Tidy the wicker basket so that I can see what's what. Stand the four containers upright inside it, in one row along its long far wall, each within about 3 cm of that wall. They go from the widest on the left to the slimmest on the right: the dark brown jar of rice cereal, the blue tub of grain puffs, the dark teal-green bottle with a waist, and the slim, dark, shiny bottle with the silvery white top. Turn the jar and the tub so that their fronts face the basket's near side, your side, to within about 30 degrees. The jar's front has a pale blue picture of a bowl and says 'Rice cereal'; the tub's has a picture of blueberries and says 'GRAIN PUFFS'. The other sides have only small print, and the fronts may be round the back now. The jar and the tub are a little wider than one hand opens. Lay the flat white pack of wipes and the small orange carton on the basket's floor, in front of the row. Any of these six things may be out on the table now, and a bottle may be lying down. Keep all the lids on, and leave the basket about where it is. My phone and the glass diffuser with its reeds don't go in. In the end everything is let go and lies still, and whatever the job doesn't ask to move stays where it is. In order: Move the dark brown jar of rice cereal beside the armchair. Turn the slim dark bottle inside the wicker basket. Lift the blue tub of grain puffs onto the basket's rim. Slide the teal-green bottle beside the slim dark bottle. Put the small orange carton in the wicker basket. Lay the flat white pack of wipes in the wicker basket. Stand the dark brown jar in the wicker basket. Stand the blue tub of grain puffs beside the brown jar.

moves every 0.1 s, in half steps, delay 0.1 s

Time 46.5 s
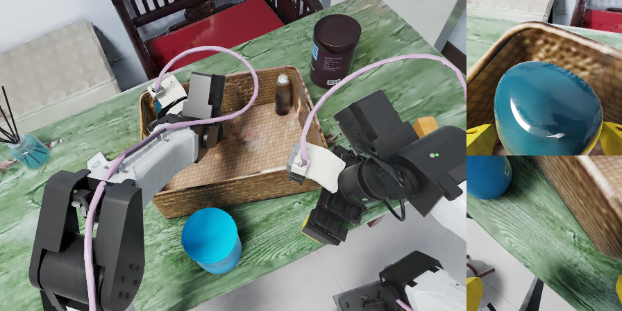C560 R517643305455588517542504591093 L447654362446557562576501564073

L489514517
L491510514
L495506514
L497504512
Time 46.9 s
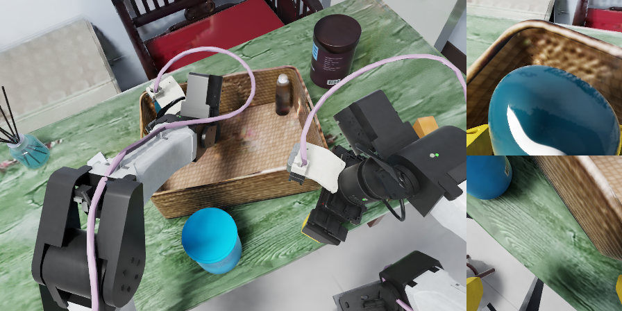C560 R517643305455588517542504591093 L446655363446557562576502565073

L497504510
L497504510
L497506510
L498506508
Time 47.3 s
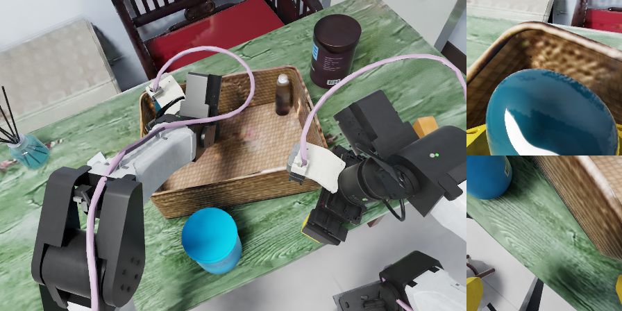C560 R517643305455588517542504591093 L446655364447557562576501565073

L500504504
L502504502
hold
hold
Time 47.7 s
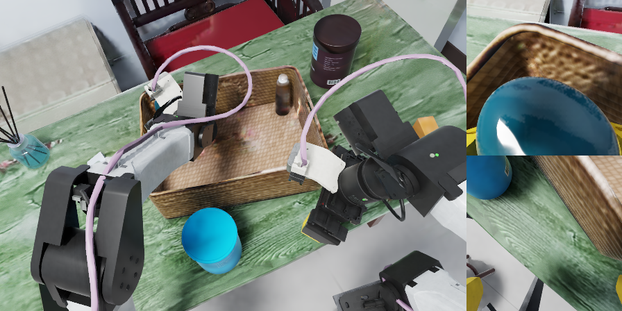C560 R517643305455588517542504591093 L446656365448558563577500563073

hold
hold
L498502498498498502472
L498502498498498502472
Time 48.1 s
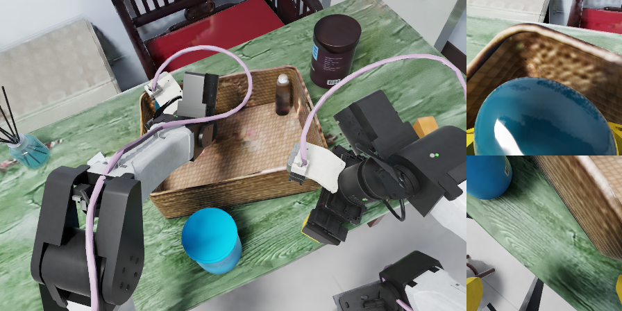C560 R517643305455588517542504591093 L446656365449558563578500563067

L498502498498498500485
L498502498498498500488
L500502498498498500488
L500502498498500500488
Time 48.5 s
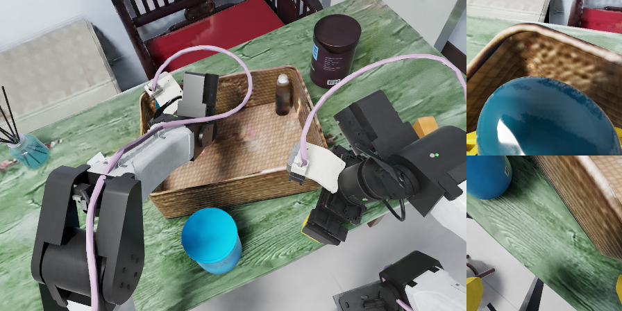C560 R517643305455588517542504591093 L446656365449558563578500563058

hold
hold
L504478494496504502490
L508456492494508502490
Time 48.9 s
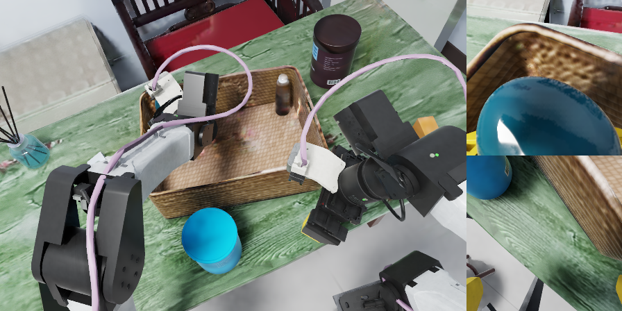C560 R517643305455588517542504591093 L446656365448558563578500563058

L530444500496522502490
L550432507502534500490
L572428508508548498490
L588426507512556497490
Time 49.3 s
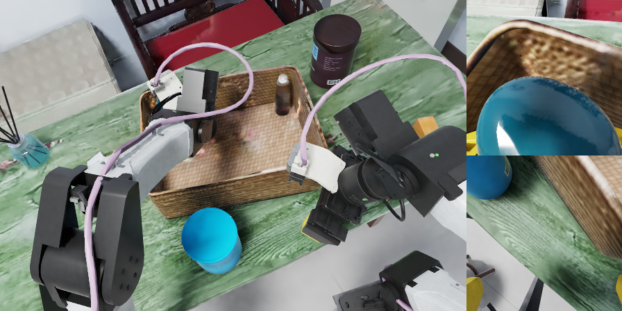C560 R517643305455588517542504591093 L448655364453562562582505557058

L600428505516560495490
L604432510518562493490
R527500515496512496500 L595434513520558493490
R554500531492522494500 L587434515520552493490
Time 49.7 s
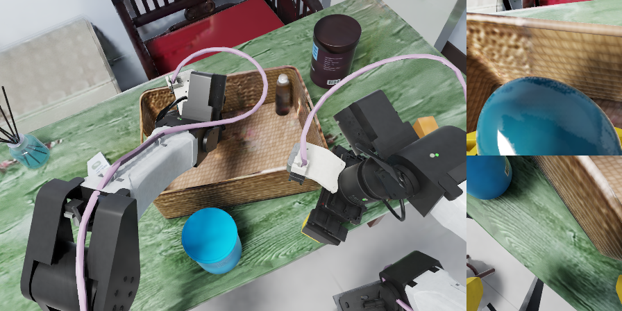C560 R518643306455588517542504591093 L459655363471566570594505533058

R564500535490526491500 L575432514522544493490
R564496535490522491500 L575428516522544493490
R564498533488520491500 L575428516524544493490
R566500536486522491500 L577430516523544491490
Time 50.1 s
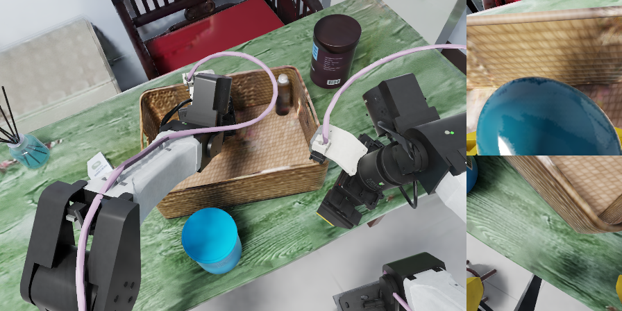C560 R528644312462590520558506582093 L468655363487567573599504514058

R568502538487522489500 L579430518525546491490
R568502540487522489500 L583432520523546491490
R568502542489524487500 L581432524525546491490
R572504544487524487500 L583432528525546491490
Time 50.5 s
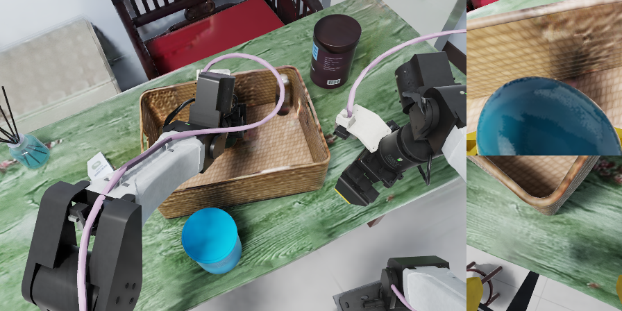C560 R539645320469593519570509571093 L476655363501568573600503496058

R574506546487526485500 L584432537525548491490
R574508546487526485500 L584434541523546489490
R574508546485528485500 L582434542523548489490
R577508550487530485500 L578434540523548491490
